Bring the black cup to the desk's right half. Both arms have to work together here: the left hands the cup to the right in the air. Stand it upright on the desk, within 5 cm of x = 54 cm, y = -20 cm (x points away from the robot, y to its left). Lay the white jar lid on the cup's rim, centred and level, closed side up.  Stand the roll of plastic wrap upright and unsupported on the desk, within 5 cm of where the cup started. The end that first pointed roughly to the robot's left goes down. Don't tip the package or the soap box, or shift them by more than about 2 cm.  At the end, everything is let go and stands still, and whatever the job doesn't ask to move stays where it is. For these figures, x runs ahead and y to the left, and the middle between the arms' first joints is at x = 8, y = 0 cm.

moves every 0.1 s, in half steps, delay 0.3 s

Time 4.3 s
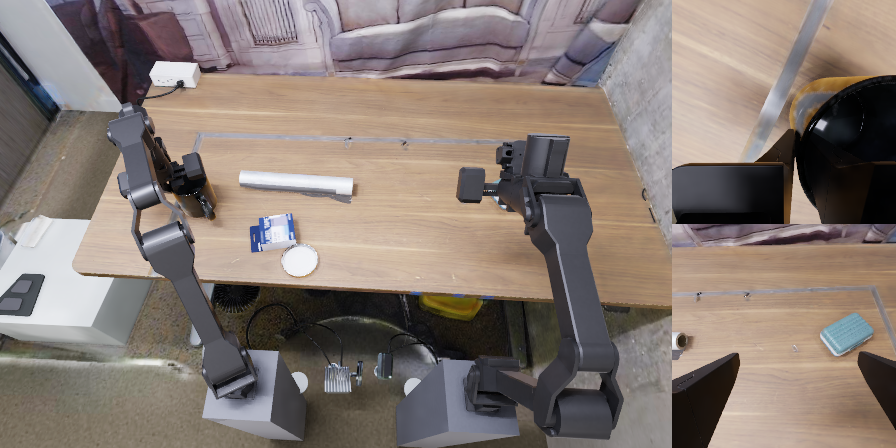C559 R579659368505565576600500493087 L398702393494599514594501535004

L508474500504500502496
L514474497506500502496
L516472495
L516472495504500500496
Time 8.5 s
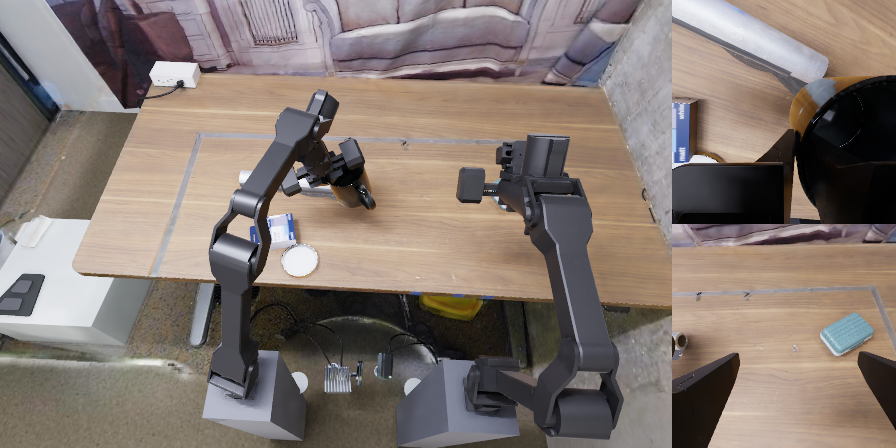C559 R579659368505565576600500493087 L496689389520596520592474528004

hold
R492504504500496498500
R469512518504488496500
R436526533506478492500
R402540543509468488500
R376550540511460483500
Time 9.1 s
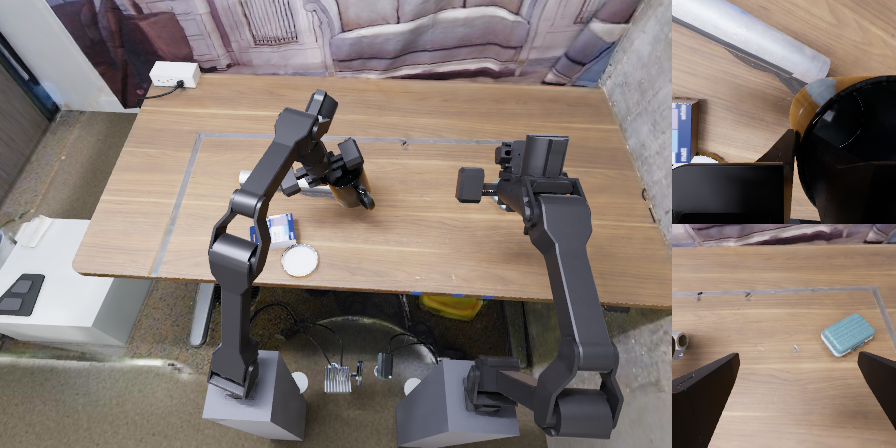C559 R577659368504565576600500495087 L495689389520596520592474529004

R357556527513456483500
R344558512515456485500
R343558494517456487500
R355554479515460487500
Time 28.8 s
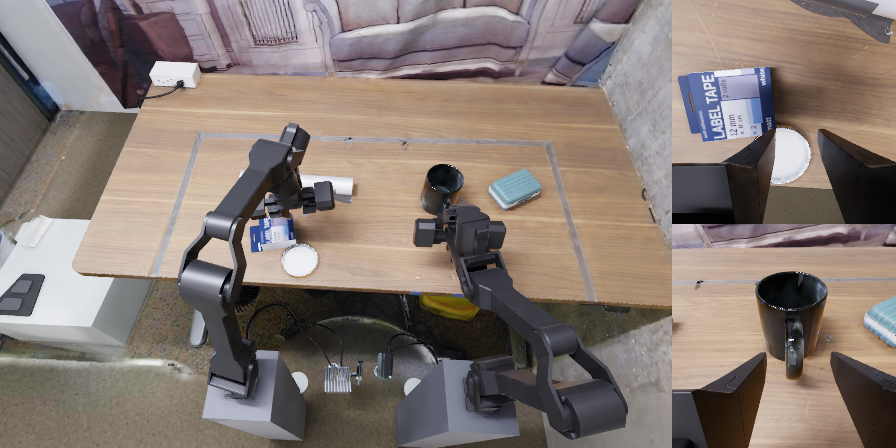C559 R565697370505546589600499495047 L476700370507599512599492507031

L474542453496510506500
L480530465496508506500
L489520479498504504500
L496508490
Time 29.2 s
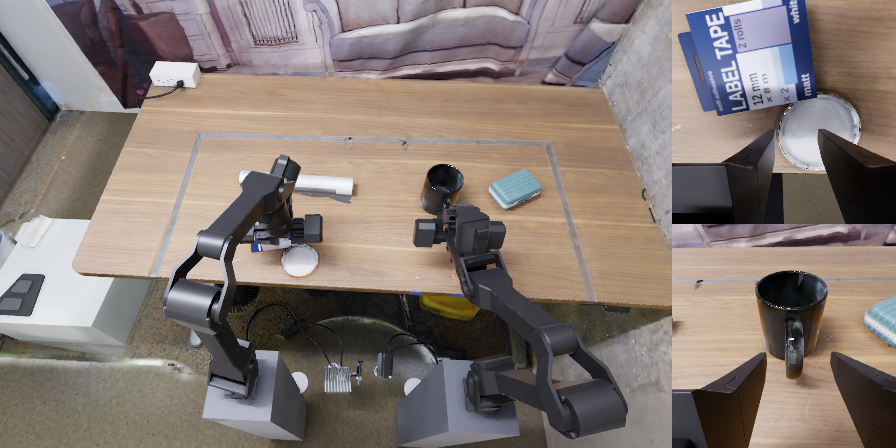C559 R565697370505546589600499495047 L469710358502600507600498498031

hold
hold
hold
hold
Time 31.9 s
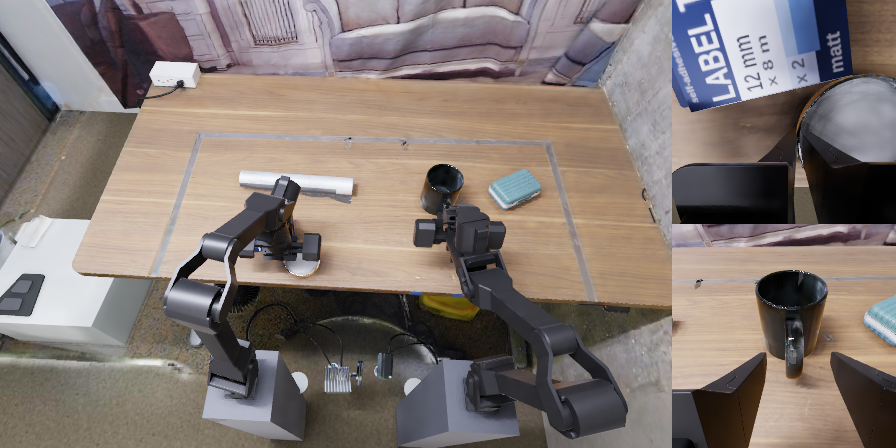C559 R565697370505546589600499495047 L468720355500600506600500494002

L514480499
L518474499
L518474497
L512482499
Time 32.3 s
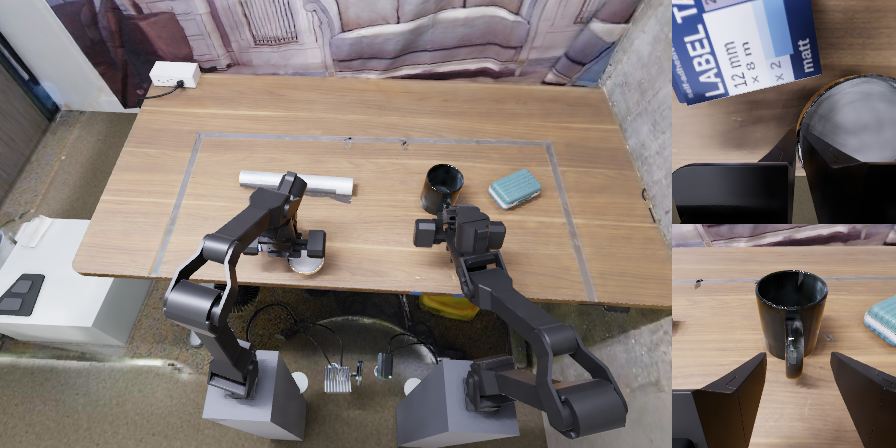C559 R565697370505546589600499495047 L471716355500600506600501494002

L506492500
hold
hold
hold
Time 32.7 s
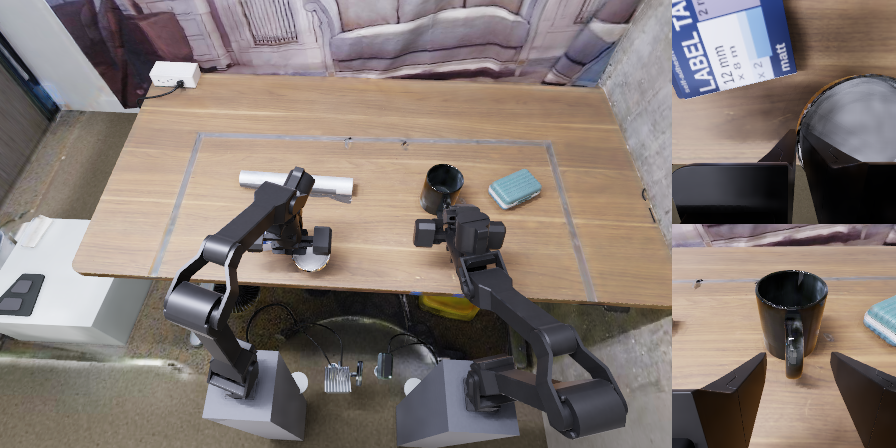C559 R565697370505546589600499495047 L474712354500600506600501494002

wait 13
R494494498498502508539 L510494503508504496498
R488490495495504514539 L520490507515506489498
R484488495491504518526 L526486509517508485498
R488490497493502514500 L520488509515506489498
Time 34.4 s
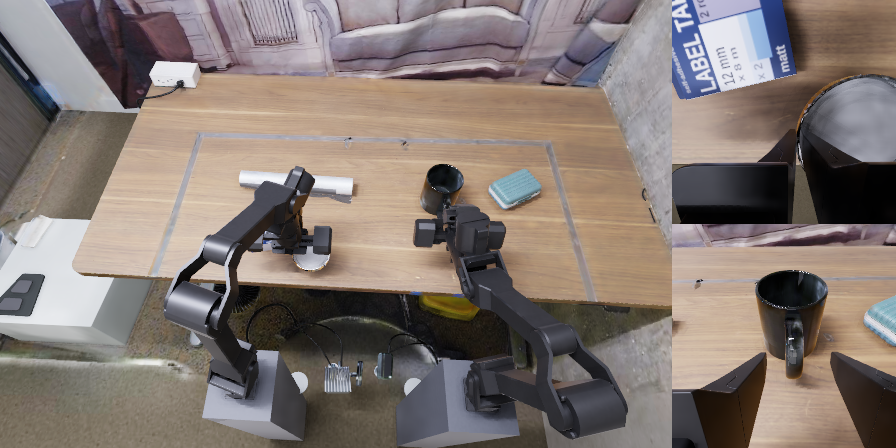C559 R565697370505546589600500494053 L474712354500600507600500494002

R486490497493502514500 L520488509515506489498
R484488495493504516500 L522486509515506487498
R484486495491504518500 L527484511517506485498
R488490495493502514500 L520488509515506489498
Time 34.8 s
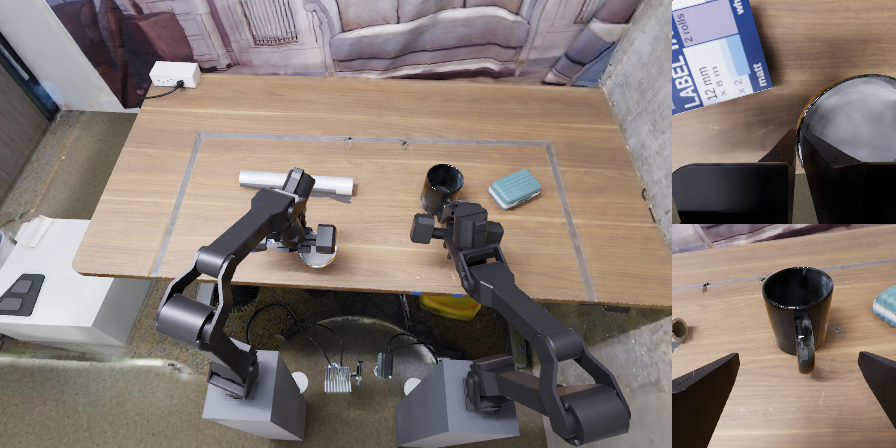C559 R563695369502551586599510491087 L478710356508598518599494490002

R488492495493502514500 L520490507516506491498
R486490495493504514500 L522488507515506489498
R484488495491504518500 L525484511517506487498
R488490497493502514500 L520488507513506489498
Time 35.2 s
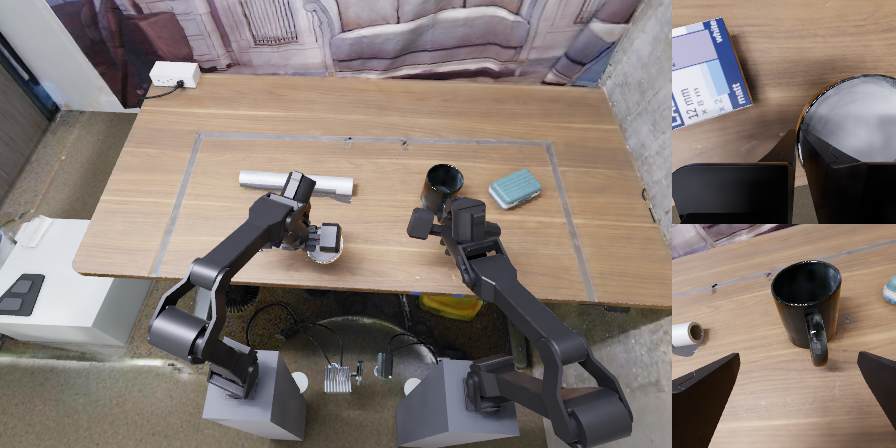C559 R560693368498556583597520488086 L483707358517594528598487485002

R488490497493502514500 L520488507515506489498
R486488495493504516500 L524488509517506487498
R484488495491504518500 L526486509517508487498
R486492497493502514500 L518488507513506489498
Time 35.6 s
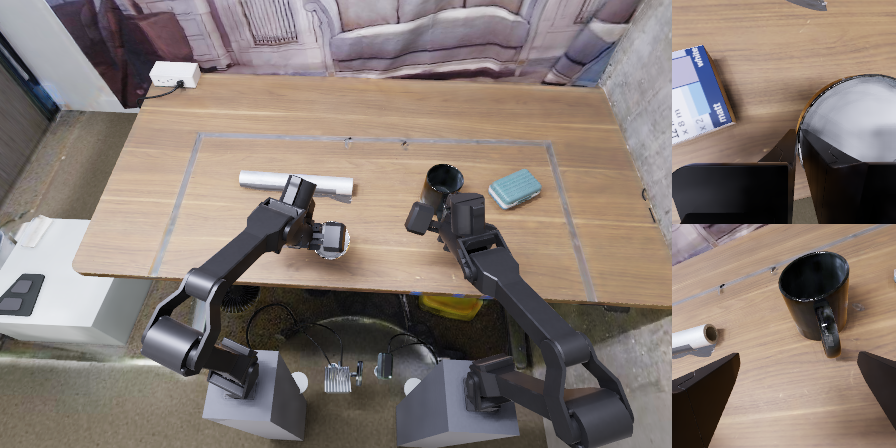C559 R557691367494560580594530484086 L487705360525589538596482479002

R488492495493502514500 L520488507513506489498
R486492495491504516500 L522486509517506487498
R484488495489504519500 L527486511519506487498
R488492497493502514500 L520488507515506489498
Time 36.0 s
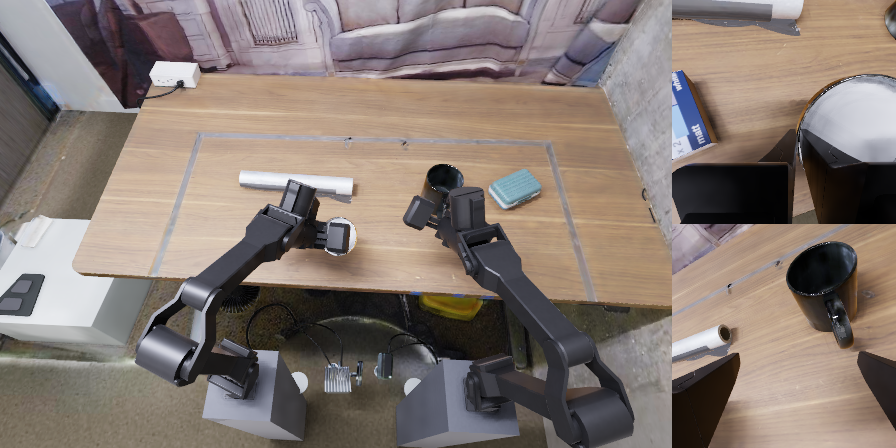C559 R554688366490563577590539480086 L491703362534582546593476473002

R488492495493502514500 L520488507514506491498
R486490495491502516500 L520484509515506489498
R484488495491504518500 L525484511519506487498
R486490497493502514500 L520490507515506489498
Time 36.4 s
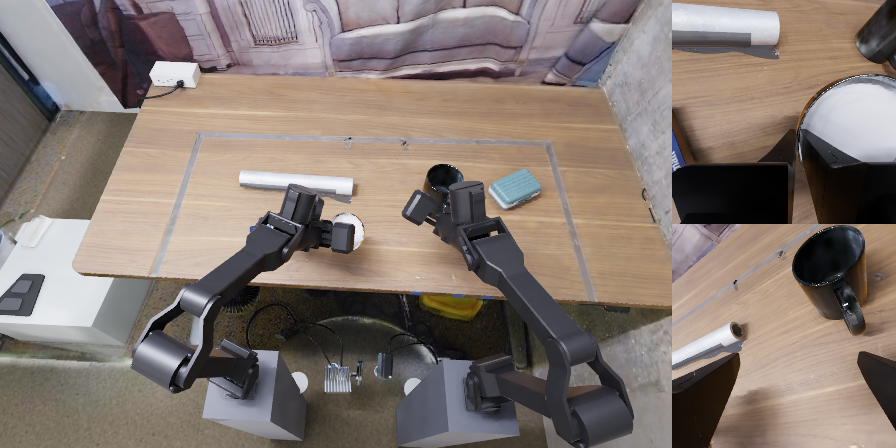C559 R552686365485566574585547476086 L496700364542573553590473466002

R488492497493504512500 L520488507515506489498
R486490495491504516500 L522486507515508489498
R484488493491504518500 L524484509517508487498
R486490495493502514500 L520490507513506489498
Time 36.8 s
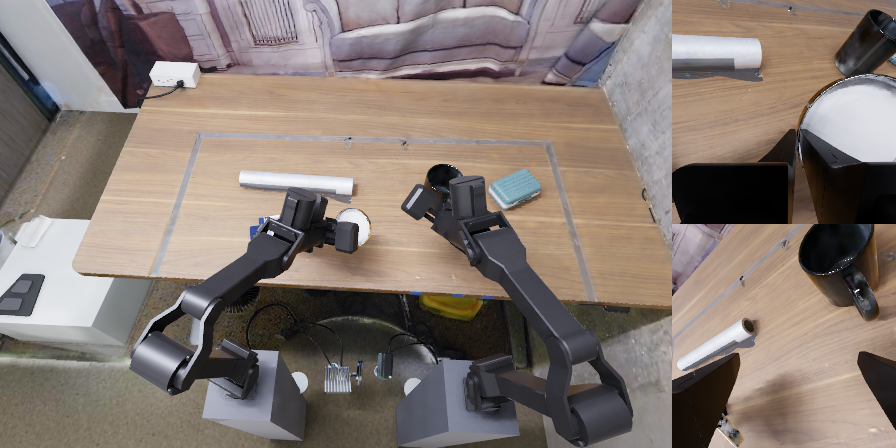C559 R549684364479568570579554471086 L500698366550563559586470460002

R488490497493502514500 L520490507513504489498
R486490497491502516500 L522488507515506487498
R486490495489504519500 L526484509519508487498
R488492495493502512500 L520488507515506489498
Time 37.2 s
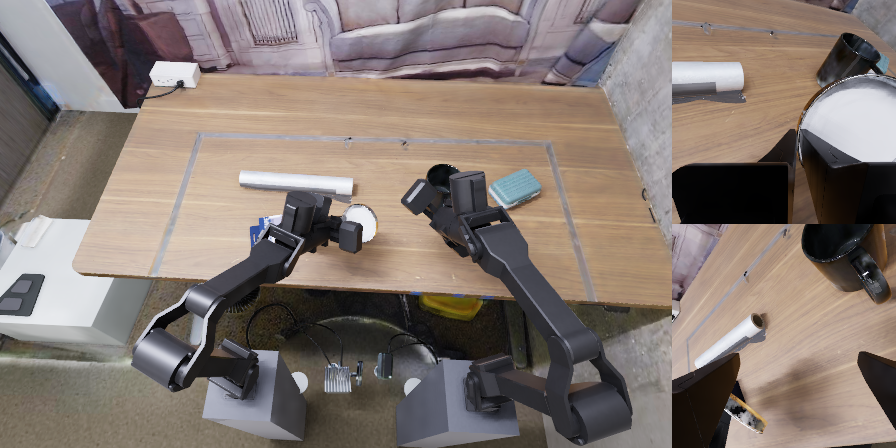C559 R546682363474569567572561466086 L505695368557552563582468452002

R488492495493502512500 L518488507513504489498
R486490497493504516500 L522488507515506489498
R486490497491504518500 L522488507515506489498
R488490495493504514500 L520488505515506489498
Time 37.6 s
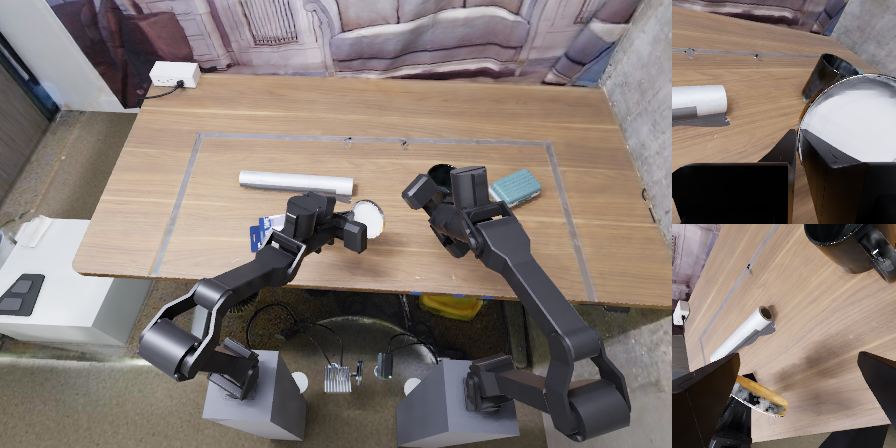C559 R543680363468570564564566460086 L509692369564540566577467445002

R488492495493502512500 L518488507513506489498
R488494497493502512500 L516490507512506491498
R490492499495502510500 L514492505510504494498
R492492498495502510500 L514492503510504494498
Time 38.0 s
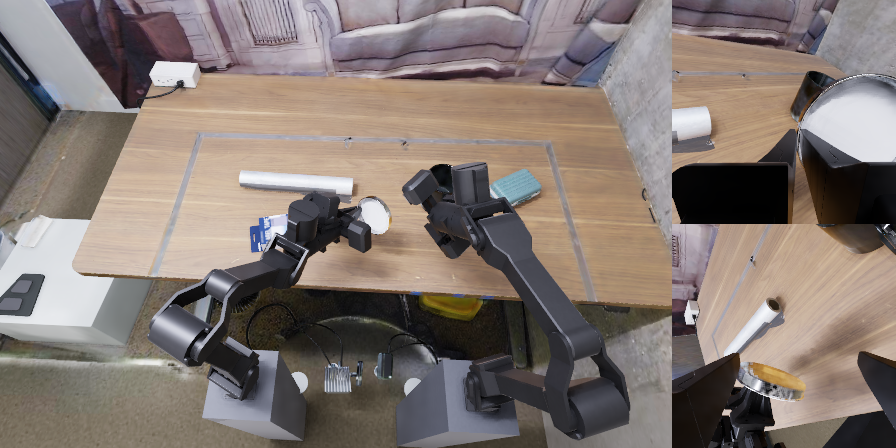C559 R541678362462570561556570455086 L513690371569527567572468439002

R492496496494502508500 L514492503510504494498
R492494496496502508500 L510494503510502494498
R494498498496502506500 L508494504506502494498
R496498498496500506500 L508496502504502496498
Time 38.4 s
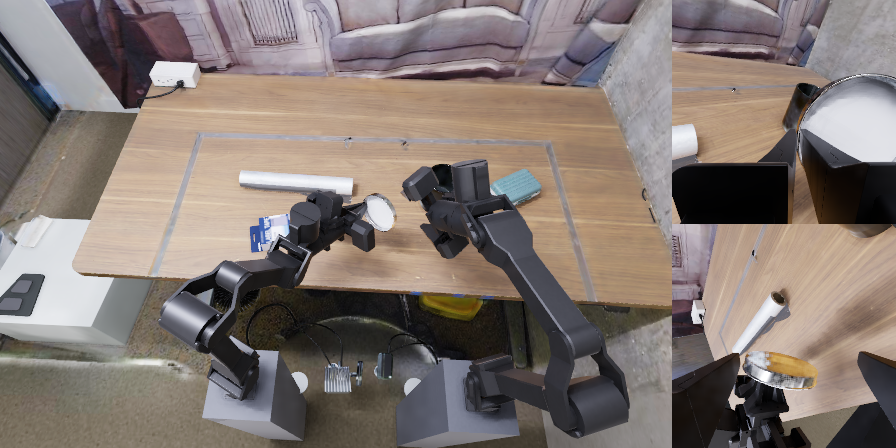C559 R539676361458569559550572452086 L517688372572519567569469434002

R494494498496500506500 L508496504506502496498
R496496498496502506500 L508496504506502496498
R494496498498502506500 L506494504506502496498
R496496498498500506500 L508494502506502496498
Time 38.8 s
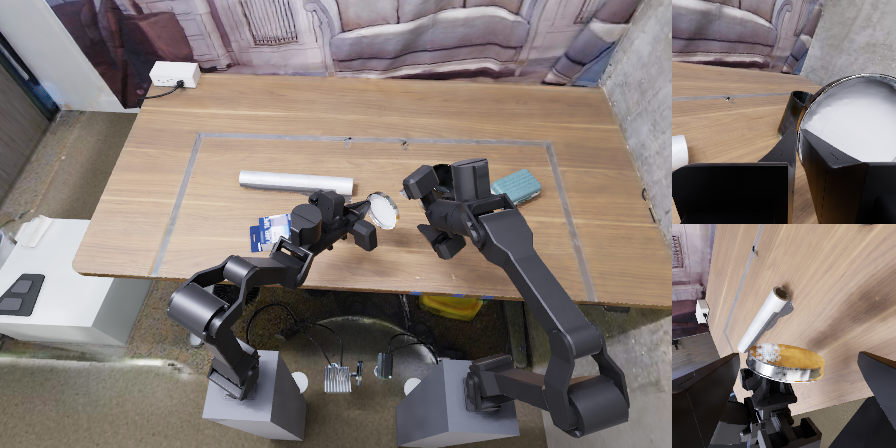C559 R538676361456568558546573449086 L518687373574513566567469432002

R496496498496500504500 L508494502506502496498
R496496498496502504500 L508496504506502496498
R496496498498502506500 L508496504506502496498
R496496498498502506500 L508496502506502498498
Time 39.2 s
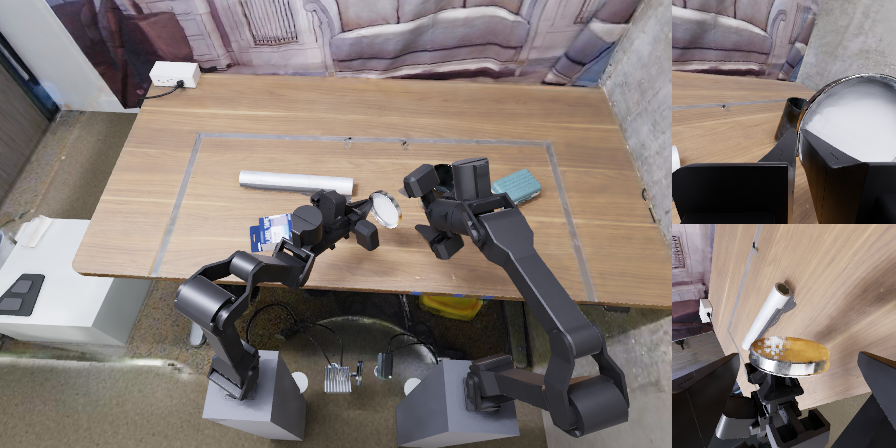C559 R537675361453568557543574448086 L520686373575508566565470430002

R496496498496500506500 L506494504506502496498
R494496498496500506500 L508494504506504496498
R494498498 L506496502
R498500500
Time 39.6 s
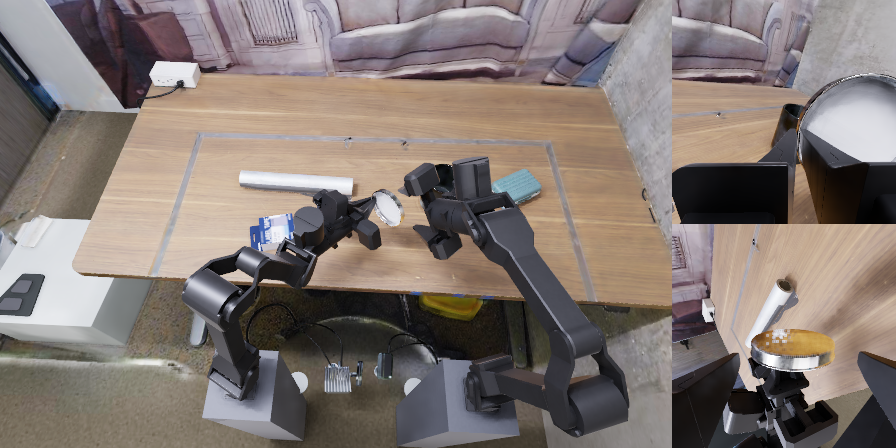C559 R536674360452567556540574446086 L521685374576504565563471428002

hold
hold
hold
hold
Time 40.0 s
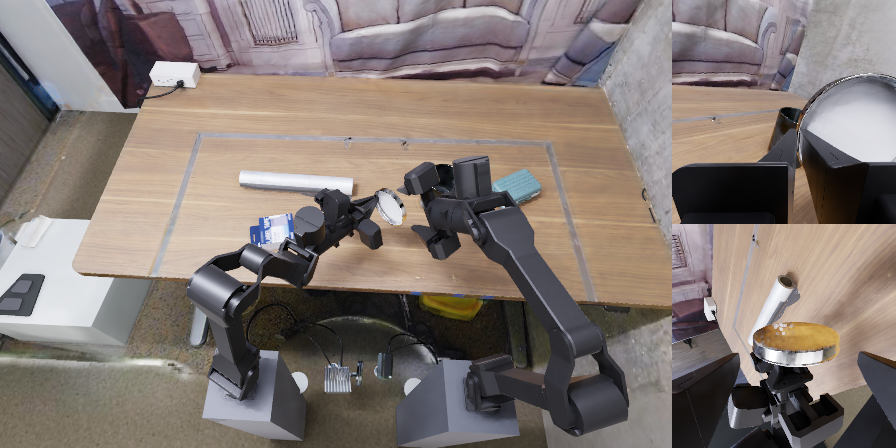C559 R535673360450566556538574445086 L523684374577501564562472426002

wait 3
R496504502
R492510506
R492512508
R494510506
R494510504
R494508504
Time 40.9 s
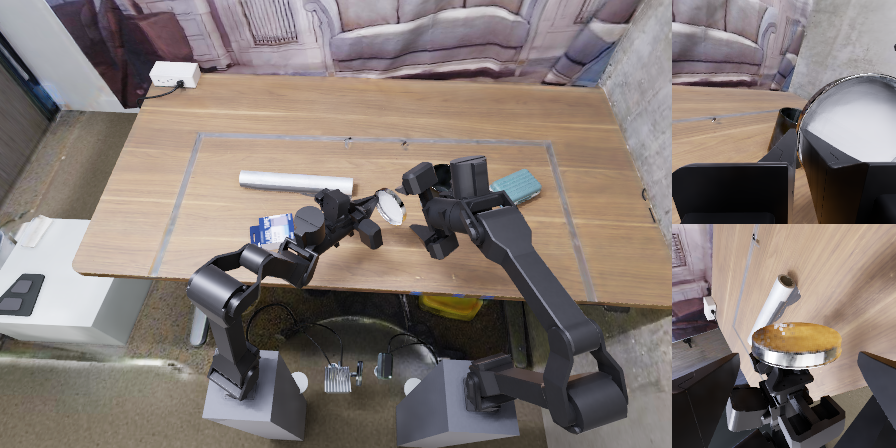C559 R534674361450566556538574445086 L523684374577501564562472426002

R496506504
R496506504
R496506506
R496508506
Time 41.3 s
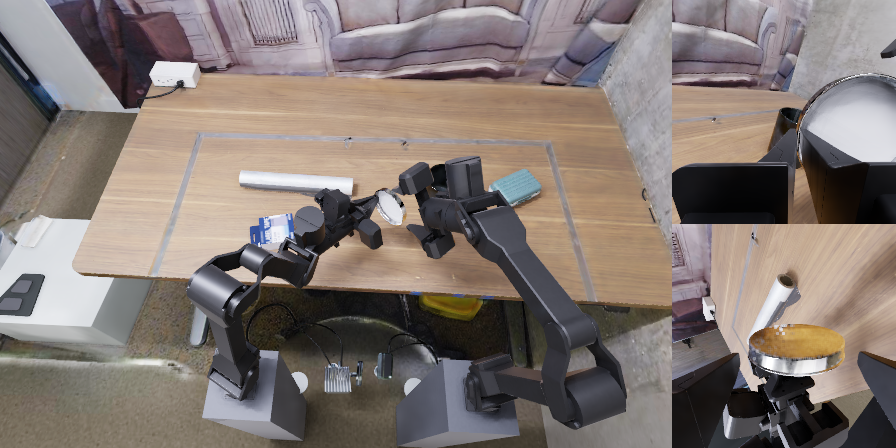C559 R533676362450567556538574445086 L523684374577501564561472426002

R494508504
R494508504
R494508504
R496508504
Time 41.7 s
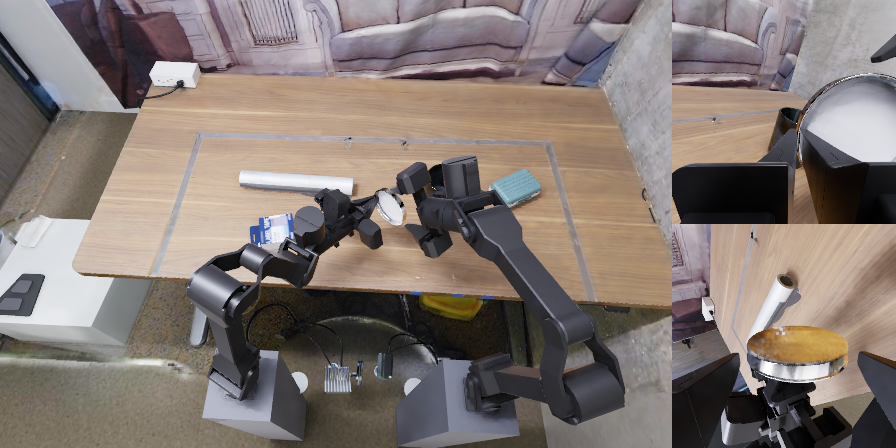C559 R532677363450567555538574445086 L523684374577501564561472426002

R496506504498502502500
R496506504
R498506502
hold
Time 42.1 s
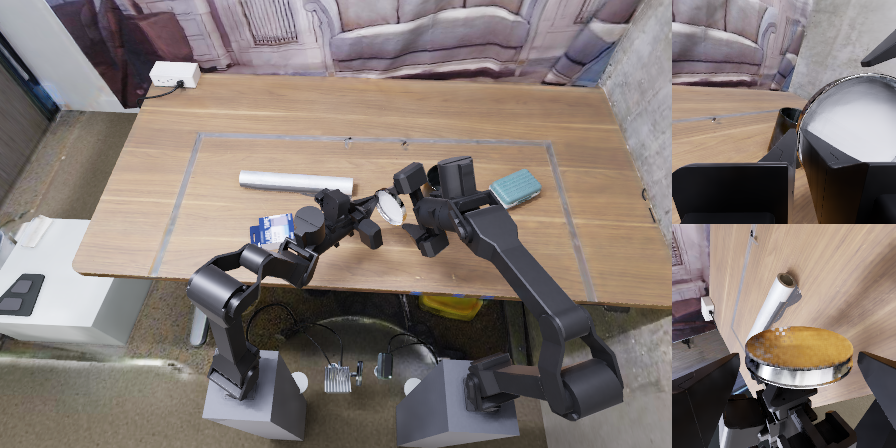C559 R531678364450567556538574445086 L523684374577501564561472426002

R500502500500500500495
R500502500500500500495
R500502500500500500495
R500500500500500500495
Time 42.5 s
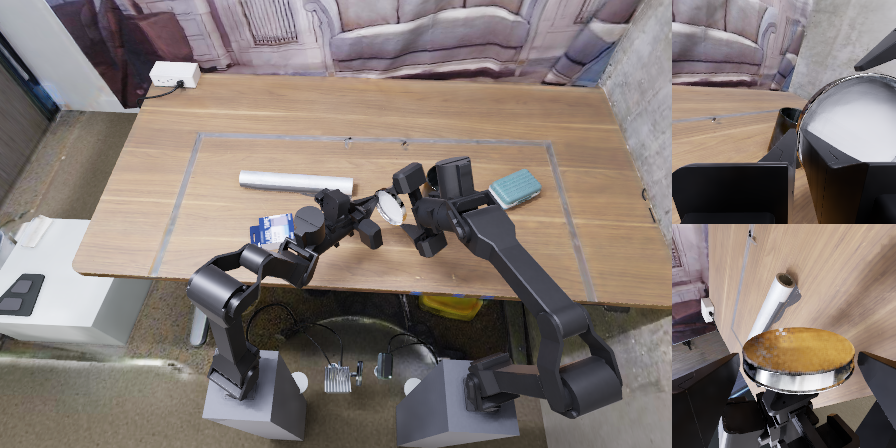C559 R530679364450567555537574444085 L523684374577501564562472426002

R500502500500500500495
R500502500500500500508
hold
hold
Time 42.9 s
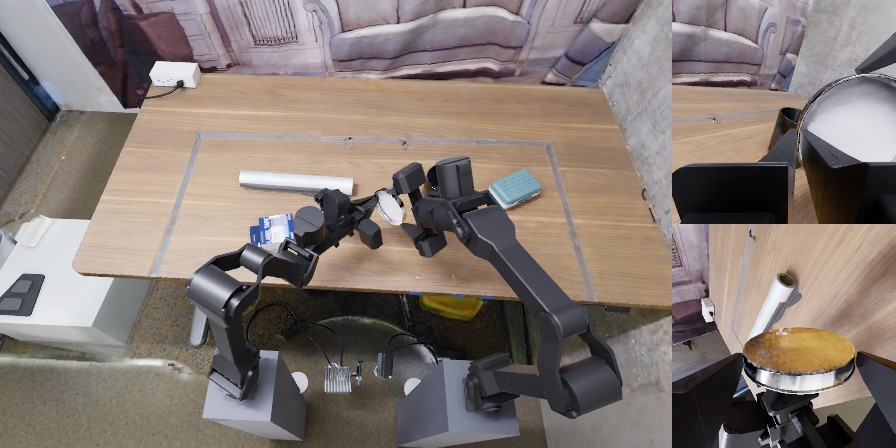C559 R530679364450566556537574444081 L523684374577501564562472426002

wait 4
L500500500500500500522
L500500500500500500522
L498502500500500500518
hold
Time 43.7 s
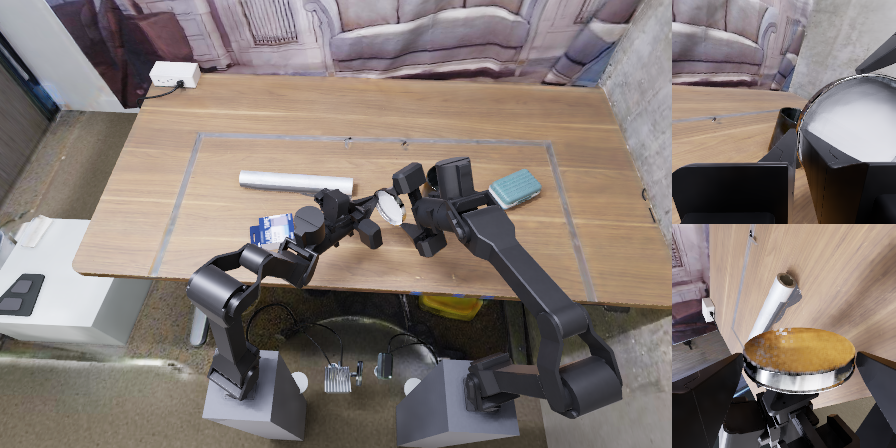C559 R530679364450566556537575444081 L522684374577501564562472426004

hold
hold
hold
L492500492
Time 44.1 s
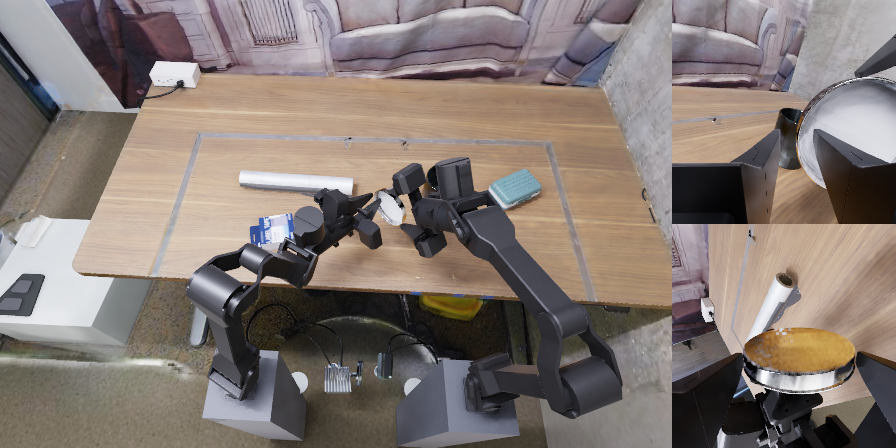C559 R530679364450566555537574444082 L522684374577501564561472426024

L483502485
L477502481
L481500483
R506502504506500494500 L482504499501498510533
R512504509513498487500 L479508513501496522533
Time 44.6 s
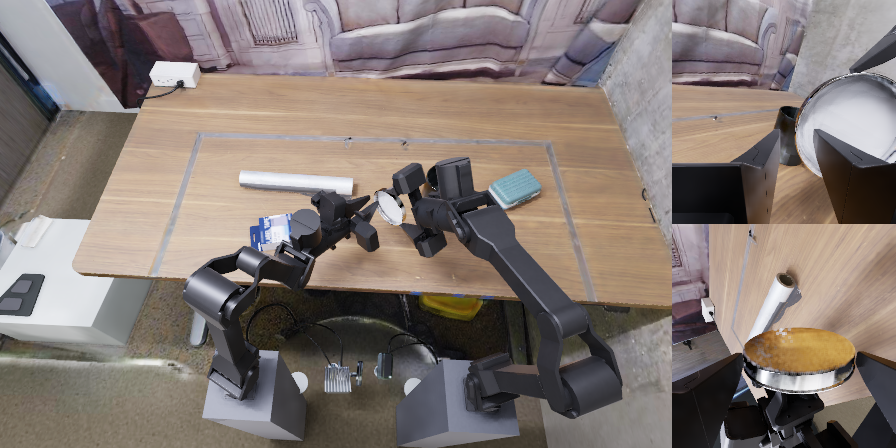C559 R530679364450566556537574444082 L520684372577501564561472426024

R515504511517498483500 L479512519501496528520
R508502508509498490500 L487508513501496516500
R508502506509498490500 L489504513501496516500
R512502509513498487500 L483508517501496522500
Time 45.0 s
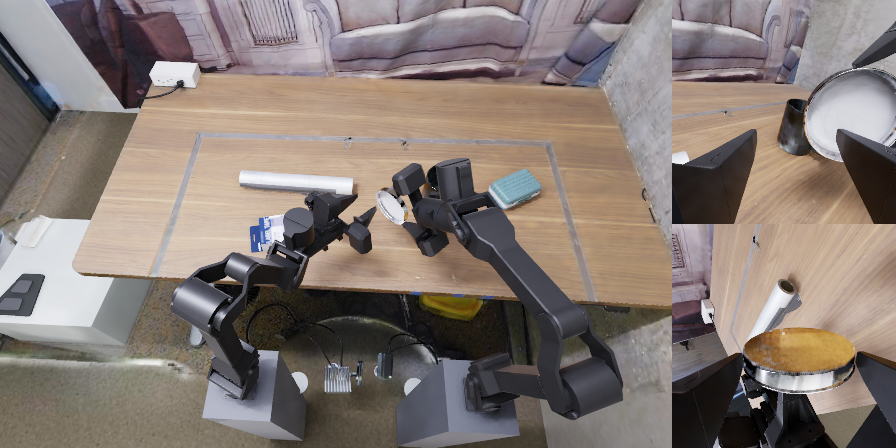C559 R532680365453566559541575449082 L516686373576508565565477427058

R515506511515496485500 L479510521501496526500
R510502507510498492500 L487506513501498516500
R510504507510500492500 L485504513501498516500
R512504509513500487500 L483506515501496522500
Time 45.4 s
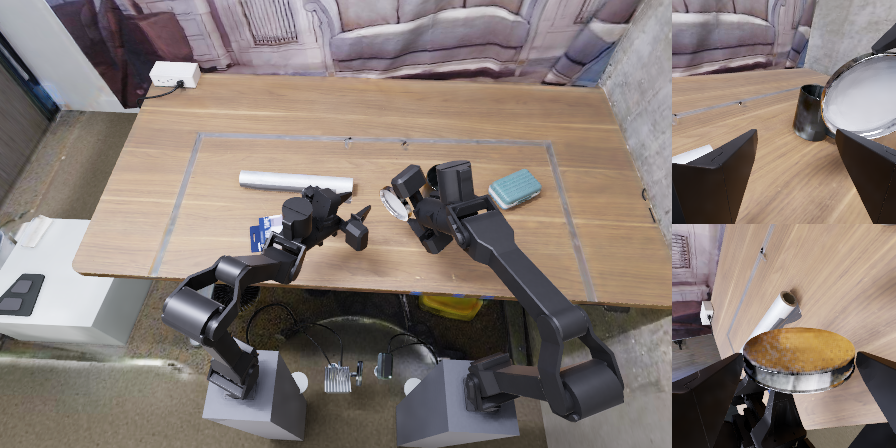C559 R534680367457565563549575456082 L513688375573519566568487428057

R515504511517498485500 L479510521501496526500
R508500506511498489500 L487506513501496516500
R508502508510498492500 L485506513501496516500
R515504511513498487500 L483508517501496522500
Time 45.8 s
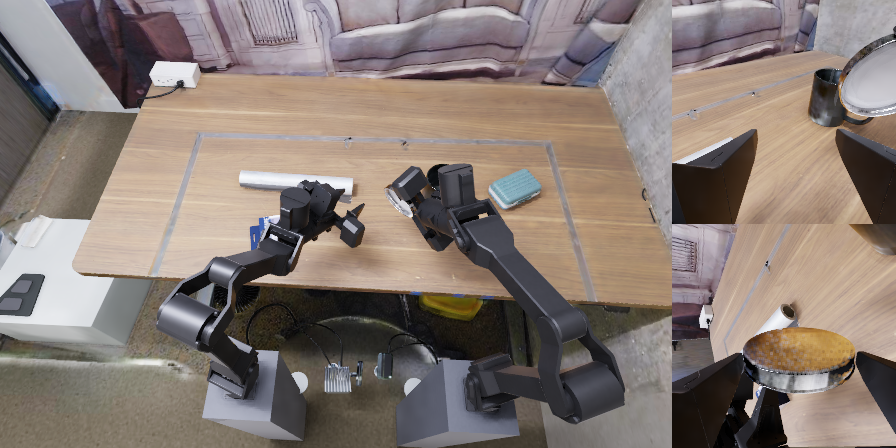C559 R536681369462562568555575463082 L510689378568529567571497429057

R517504511515498485500 L479512521499496528500
R508502508509500490500 L487506513501498518500
R508502506510498492500 L485508513501498516500
R512504509513498487500 L481508515499498520500
